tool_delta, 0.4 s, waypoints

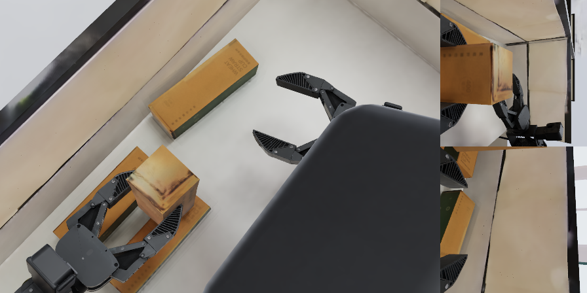R 69 682 199, -89 21 40, 41 0 91, 89. L -82 632 55, 66 33 68, 72 0 -69, 66. Camera 856, 0 98 19, 100 0 0

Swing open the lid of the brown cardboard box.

R551432563553505491501 L500500500500500500489
